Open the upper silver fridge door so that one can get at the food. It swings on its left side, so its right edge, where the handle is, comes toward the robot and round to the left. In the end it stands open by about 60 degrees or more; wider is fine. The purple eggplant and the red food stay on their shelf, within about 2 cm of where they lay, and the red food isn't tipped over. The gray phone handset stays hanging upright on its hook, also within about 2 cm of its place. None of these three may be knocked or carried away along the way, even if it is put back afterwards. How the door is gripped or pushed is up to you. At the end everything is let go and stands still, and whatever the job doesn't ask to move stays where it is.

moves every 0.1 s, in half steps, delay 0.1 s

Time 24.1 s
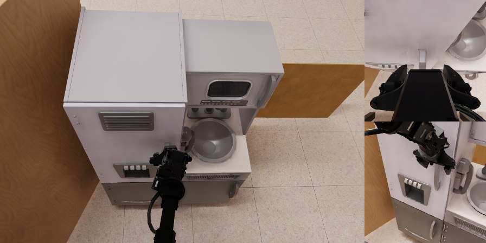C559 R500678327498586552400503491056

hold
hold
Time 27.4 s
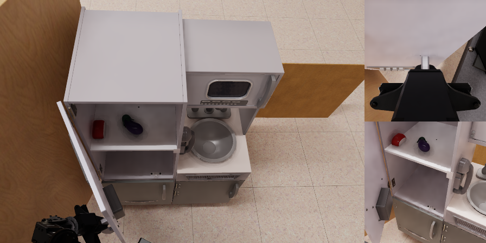C559 R460680283543587522454500589010

R468500495503514502491
R484500500503508502491
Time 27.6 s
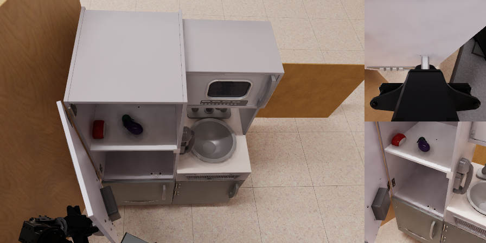C559 R456680282545587519460500592010

R492500502
R496500502
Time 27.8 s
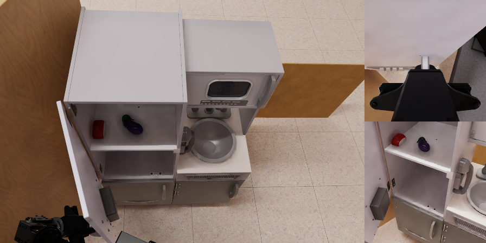C559 R455680281545587518462500592010

R496500502
R496500502
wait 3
R499500502502500501516
R499500502502500501516
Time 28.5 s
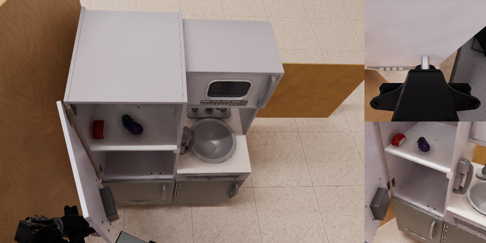C559 R455680281545587518463499593011

R499500502500496500513
hold
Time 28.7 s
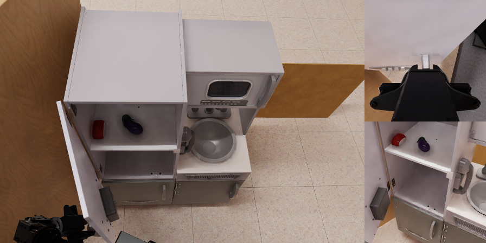C559 R455680282544588519465497594024

hold
hold
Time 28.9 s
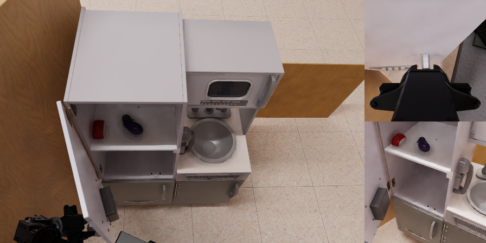C559 R455680282544588519465497594025

hold
R490490497498498499531
R480478490499500497531
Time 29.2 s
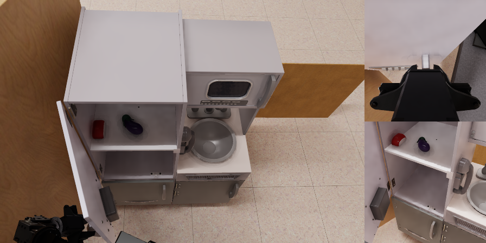C559 R454680282544588519464497593031

R466460486500500500519
R459448482
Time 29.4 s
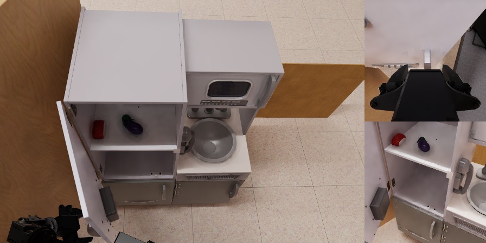C559 R452677281544587520463497593054

R464452483
R473460483
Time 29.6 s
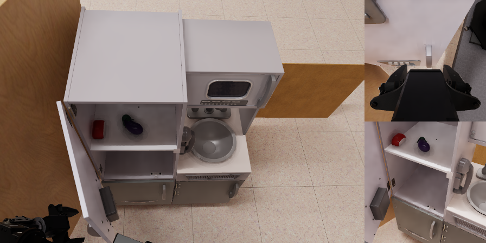C559 R448672280545587521463496593056

R485472486
R490482489
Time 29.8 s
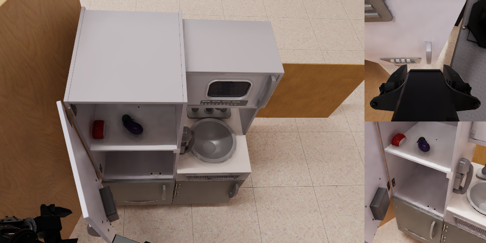C559 R446669279545587521463496593056

R496492491
R498496492
